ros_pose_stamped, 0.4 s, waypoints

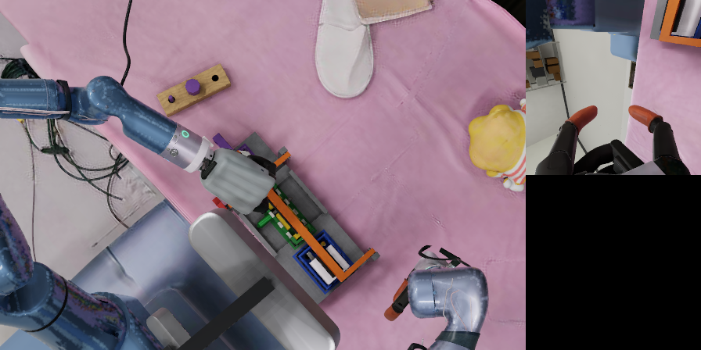R 354 -169 209, -76 -20 -62, 63 5 -78, 40, tips 28 99 120, 23 131 140, 4 69 73, -14 77 68, -33 79 67. L 326 137 134, 34 2 -94, 7 -100 0, 30, tips -18 94 118, -2 120 149, 7 71 81, 25 77 72, 45 80 77. Camera 223 -9 1374, 10 11 -99, 74 -67 0
right_pose: {position: {x: 0.3537, y: -0.1694, z: 0.2085}, orientation: {x: -0.589, y: -0.682, z: 0.359, w: 0.245}}
right_gripper: {position: 0.0399}
right_thumb: {thumb_x: 0.0283, thumb_y: 0.0991, thumb_z: 0.1202}
right_index: {index_x: 0.0226, index_y: 0.1315, index_z: 0.1398}
right_middle: {middle_x: 0.0036, middle_y: 0.0691, middle_z: 0.0734}
right_ring: {ring_x: -0.0136, ring_y: 0.0773, ring_z: 0.0676}
right_little: {little_x: -0.0325, little_y: 0.0794, little_z: 0.0673}
left_pose: {position: {x: 0.3260, y: 0.1366, z: 0.1336}, orientation: {x: -0.984, y: -0.033, z: -0.173, w: 0.007}}
left_gripper: {position: 0.0300}
left_thumb: {thumb_x: -0.0175, thumb_y: 0.0937, thumb_z: 0.1180}
left_index: {index_x: -0.0025, index_y: 0.1204, index_z: 0.1489}
left_middle: {middle_x: 0.0070, middle_y: 0.0713, middle_z: 0.0807}
left_ring: {ring_x: 0.0247, ring_y: 0.0768, ring_z: 0.0716}
left_little: {little_x: 0.0450, little_y: 0.0796, little_z: 0.0770}

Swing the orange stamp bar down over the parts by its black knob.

right_pose: {position: {x: 0.3535, y: -0.1691, z: 0.2085}, orientation: {x: -0.589, y: -0.682, z: 0.359, w: 0.244}}
right_gripper: {position: 0.0453}
right_thumb: {thumb_x: 0.0283, thumb_y: 0.0994, thumb_z: 0.1198}
right_index: {index_x: 0.0226, index_y: 0.1310, index_z: 0.1397}
right_ring: {ring_x: -0.0136, ring_y: 0.0773, ring_z: 0.0675}
left_pose: {position: {x: 0.3220, y: 0.1376, z: 0.1239}, orientation: {x: -0.984, y: -0.035, z: -0.174, w: 0.008}}
left_gripper: {position: 0.0000}
left_thumb: {thumb_x: -0.0175, thumb_y: 0.0937, thumb_z: 0.1181}
left_index: {index_x: -0.0025, index_y: 0.1200, index_z: 0.1488}
left_middle: {middle_x: 0.0070, middle_y: 0.0713, middle_z: 0.0806}
left_little: {little_x: 0.0451, little_y: 0.0796, little_z: 0.0772}
